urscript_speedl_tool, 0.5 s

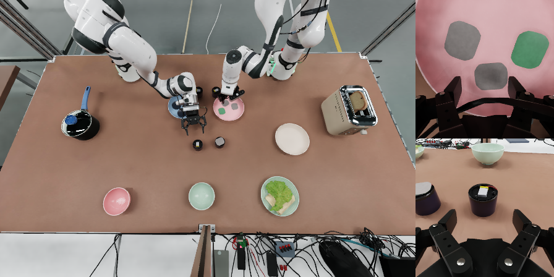R -84 892 341, 14 38 -92, -99 0 -15, 88. L 112 902 584, 1 100 1, -87 1 -50, 62. Camera 940, -1 94 33, 100 1 0

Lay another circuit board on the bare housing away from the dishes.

speedl(in_tool([0.000, 0.000, 0.000, 0.00, 0.00, 0.00]), a=5) # right
rq_move(0) # right
speedl(in_tool([0.001, -0.001, 0.000, 0.00, 0.00, 0.00]), a=5) # left
rq_move(75) # left
